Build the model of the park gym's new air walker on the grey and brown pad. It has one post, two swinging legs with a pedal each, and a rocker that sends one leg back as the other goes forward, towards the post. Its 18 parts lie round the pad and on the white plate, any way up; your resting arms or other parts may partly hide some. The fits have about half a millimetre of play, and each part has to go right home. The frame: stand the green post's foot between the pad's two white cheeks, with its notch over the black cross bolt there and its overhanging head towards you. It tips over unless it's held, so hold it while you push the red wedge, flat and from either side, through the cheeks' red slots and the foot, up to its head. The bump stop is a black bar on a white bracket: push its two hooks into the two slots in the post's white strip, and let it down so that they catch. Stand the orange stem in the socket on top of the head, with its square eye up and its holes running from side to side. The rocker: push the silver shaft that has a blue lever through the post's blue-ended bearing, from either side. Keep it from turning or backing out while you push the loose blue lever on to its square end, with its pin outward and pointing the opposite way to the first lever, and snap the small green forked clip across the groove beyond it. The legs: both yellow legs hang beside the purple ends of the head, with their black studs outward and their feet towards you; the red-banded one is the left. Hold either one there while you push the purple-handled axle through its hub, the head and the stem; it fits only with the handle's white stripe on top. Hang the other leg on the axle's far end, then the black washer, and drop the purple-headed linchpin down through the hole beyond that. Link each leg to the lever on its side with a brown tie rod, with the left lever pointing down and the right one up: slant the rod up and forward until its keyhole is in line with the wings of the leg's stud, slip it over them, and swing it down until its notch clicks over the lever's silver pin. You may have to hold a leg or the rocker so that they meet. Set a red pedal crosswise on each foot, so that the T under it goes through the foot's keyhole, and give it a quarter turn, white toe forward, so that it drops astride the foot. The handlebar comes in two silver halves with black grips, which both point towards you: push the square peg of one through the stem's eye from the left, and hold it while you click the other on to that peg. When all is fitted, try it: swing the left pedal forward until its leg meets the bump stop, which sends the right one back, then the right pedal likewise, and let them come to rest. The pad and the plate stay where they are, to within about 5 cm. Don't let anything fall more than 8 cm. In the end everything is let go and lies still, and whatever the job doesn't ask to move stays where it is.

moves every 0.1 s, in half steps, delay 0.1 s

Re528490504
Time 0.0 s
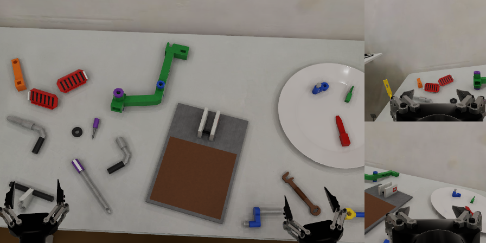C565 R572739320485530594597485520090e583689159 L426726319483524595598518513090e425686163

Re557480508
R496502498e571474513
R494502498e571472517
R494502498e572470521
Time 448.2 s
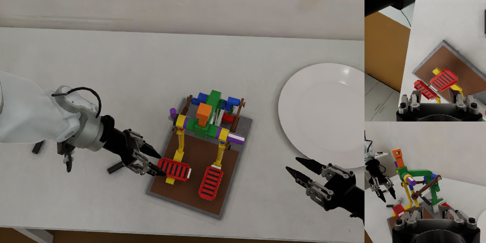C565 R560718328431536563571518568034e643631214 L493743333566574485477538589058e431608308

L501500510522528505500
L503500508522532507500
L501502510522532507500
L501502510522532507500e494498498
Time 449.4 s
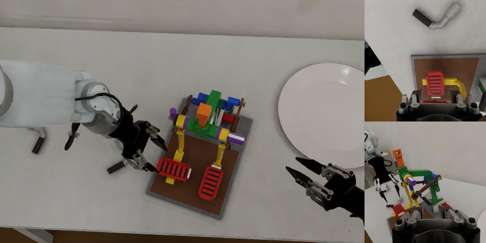C565 R560718328431536563571518568034e643631214 L493746336547587485532499595058e432606308

Le490504499
hold
hold
hold
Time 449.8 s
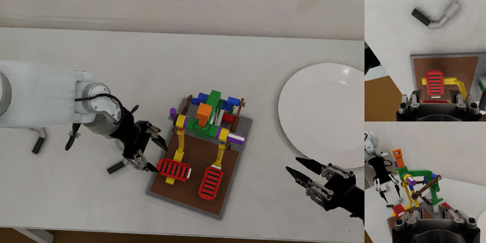C565 R560718328431536563571518568034e643631214 L493745336547587485532498595058e431606308

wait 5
L508516499502496500500
L516528499504492500500
L516526493502494500500
L516520493e484524503
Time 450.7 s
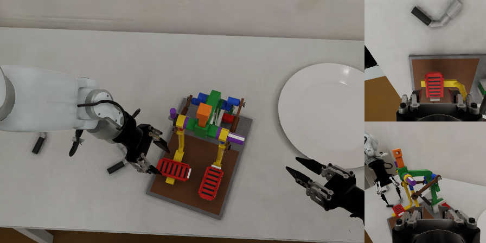C565 R560718328431536563571518568034e643631214 L494749336548587488529497596058e431608308

L514518499e480526501
L514516501
L510512503
L508512503
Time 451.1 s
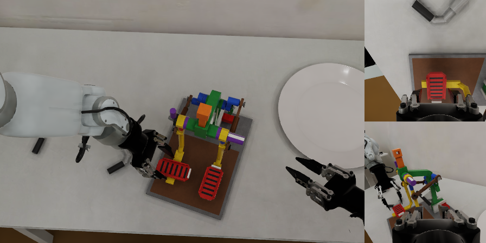C565 R560718328431536563571518568034e643631214 L497753335548587488529497596058e430613309

L508512503e488516501
L508512503e486518501
L508510503
L504506504
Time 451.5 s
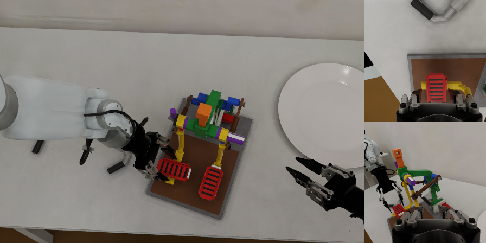C565 R560718328431536563571518568034e643631214 L498755334548587488529497596058e429615309

L502502504
L502500506502498500460
L502500504502498500460
L502498502500500500460
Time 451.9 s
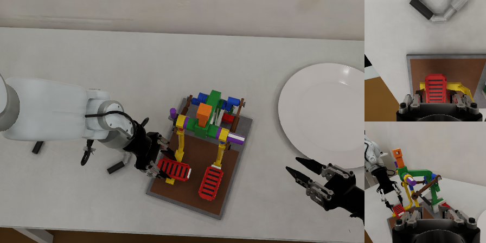C565 R560718328431536563571518568034e643631214 L499756335548587489528497596044e429616309

L500498502500500500460
L500498502500500500460
L500500502502500500460
hold
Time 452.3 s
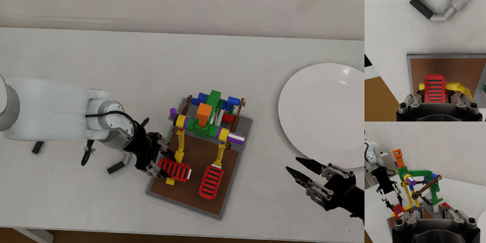C565 R560718328431536563571518568034e643631214 L499756335548587489528497596042e429616309

hold
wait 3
L500502500500502500490
L500504502498504500490
L498506502498504502490
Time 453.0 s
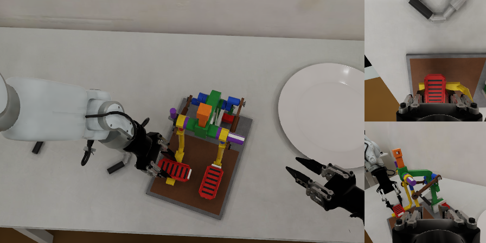C565 R560718328431536563571518568034e643631214 L499756335548587489529496596042e429616309

L498504502500498502490e484510497
L500504498500492500490e476510496
L500502496498488498490
L500502494498488498490
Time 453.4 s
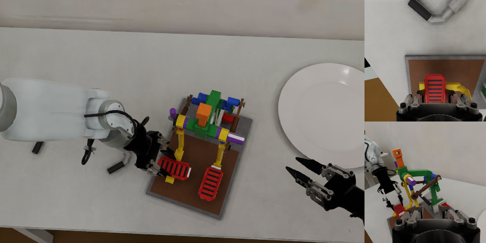C565 R560718328431536563571518568034e643631214 L499756336548587490527496596042e427617309

L498502496500488500490
L498502496500486500490
L500502494498486500490
L498502494498486500490
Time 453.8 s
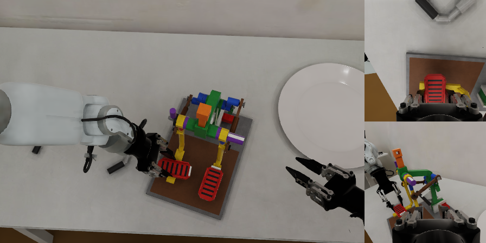C565 R560718328431536563571518568034e643631214 L499756336549587495518496598042e425617308

L498502494498488500490
L498502494498488500490
L498502496498482500490
L498502496498478498490
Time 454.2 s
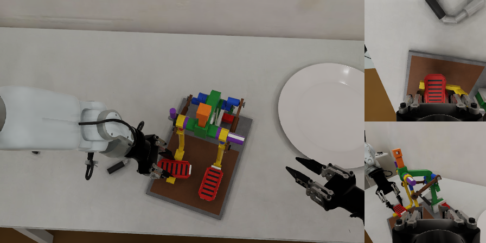C565 R560718328431536563571518568034e643631214 L499756336549587499508496600042e422617308

L498502494498470498490
L499502492500464498490
L503502488498464498490
L503502488496464498490
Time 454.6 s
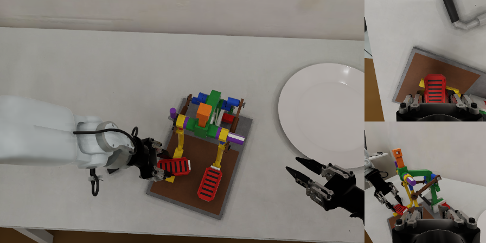C565 R560718328431536563571518568034e643631214 L499756336549586511485496599042e418618306

L501500490498462498490
L501502490498462498490
L503502490498462498490
L503502490498464498490
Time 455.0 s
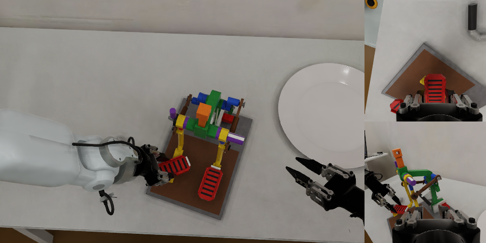C565 R560718328431536563571518568034e643631214 L499756336545586524459496591042e414620305

L501502490498464496490
L501502492498462496490
L503502492498462498490
L505502490498464498490
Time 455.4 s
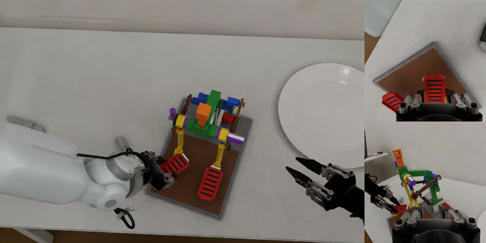C565 R560718328431536563571518568034e643631214 L498756336538586535435497576042e413625305

L505502492498464498490
L505502492498462496490
L507502491498464496490
L505502492498466498490
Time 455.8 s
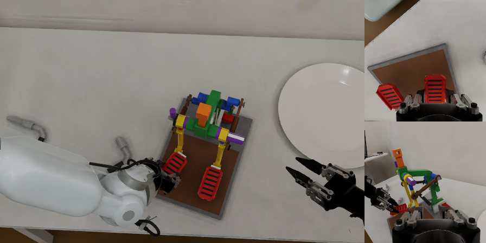C565 R560718328431536563571518568034e643631214 L498756336528585544417499555042e414631306

L506502494500472498490
L506504494500478498490
L504504496498484498490
L504502498498490500490
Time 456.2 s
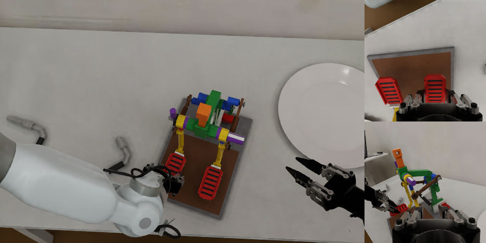C565 R560718328431536563571518568034e643631214 L499756335520585549408499539042e417636307

L500502500500492500490
L502502500500492498490
L500504500500492500490
L500502500500492500490
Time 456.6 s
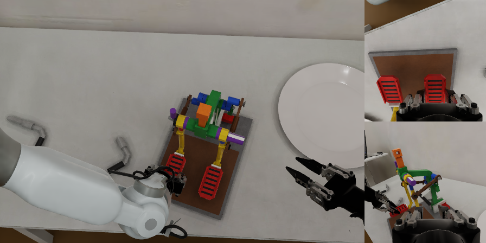C565 R560718328431536563571518568034e643631214 L499756335517585550406500533042e418638307

L502502500500492500490
L500502500500492500490
hold
L500502500498500498490
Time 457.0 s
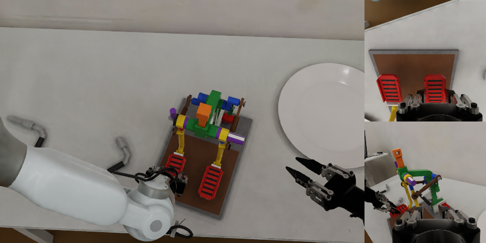C565 R560718328431536563571518568034e643631214 L499756335515585551404499529042e420639307

L500504502
L496502502500502500490
L498502500
L498502500500504500490
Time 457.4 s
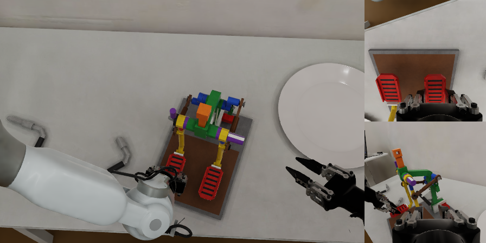C565 R560718328431536563571518568034e643631214 L499757335515585550404500529042e419639307

L500502498
hold
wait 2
R480510503500500498500 L500502498500502500523
R460520507498502496500 L500502500500502500523
